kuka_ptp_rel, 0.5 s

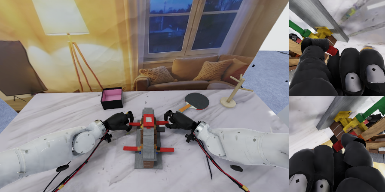R joints -24 -60 -46 -54 26 -41 -49, 530 -110 76, -1 87 -50, -100 -2 0, 11, tips -50 -119 188, -39 -137 194, -50 -116 104, -25 -109 113, -14 -106 107. L joints 39 -54 4 -62 -3 -19 23, 530 65 65, -2 -86 -50, 100 -2 0, 12, tips -15 126 205, -5 134 200, -23 116 122, -2 109 119, 11 106 112. Camera 164 -9 619, 72 1 -69, 0 -100 -2

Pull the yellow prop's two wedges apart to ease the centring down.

R: PTP_REL {A1 -0.42, A2 -0.02, A3 -0.04, A4 1.05, A5 -0.03, A6 -0.85, A7 0.01}
R: GRIP(0.0)
L: PTP_REL {A1 0.00, A2 0.52, A3 -0.03, A4 0.28, A5 0.04, A6 -0.81, A7 -0.04}
L: GRIP(0.0)
